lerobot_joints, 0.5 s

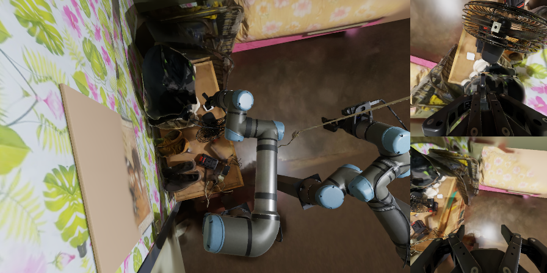R joints -73 -54 -112 -78 82 16, 372 -288 430, 48 -1 -88, -2 -100 0, 88. L joints 62 -79 92 -116 -66 -223, 656 153 296, 35 28 -90, -33 93 16, 15. Camera 390 283 1419, 10 -4 -99, -36 -93 0
{"right_j1.pos": -72.8, "right_j2.pos": -53.8, "right_j3.pos": -111.7, "right_j4.pos": -78.1, "right_j5.pos": 82.5, "right_j6.pos": 16.1, "right_grip.pos": 100, "left_j1.pos": 61.8, "left_j2.pos": -79.1, "left_j3.pos": 91.6, "left_j4.pos": -115.6, "left_j5.pos": -65.7, "left_j6.pos": -222.5, "left_grip.pos": 17}

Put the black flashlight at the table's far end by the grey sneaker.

{"right_j1.pos": -72.8, "right_j2.pos": -53.8, "right_j3.pos": -111.7, "right_j4.pos": -78.1, "right_j5.pos": 82.5, "right_j6.pos": 16.1, "right_grip.pos": 100, "left_j1.pos": 62.9, "left_j2.pos": -58.9, "left_j3.pos": 82.8, "left_j4.pos": -129.8, "left_j5.pos": -64.5, "left_j6.pos": -220.2, "left_grip.pos": 0}
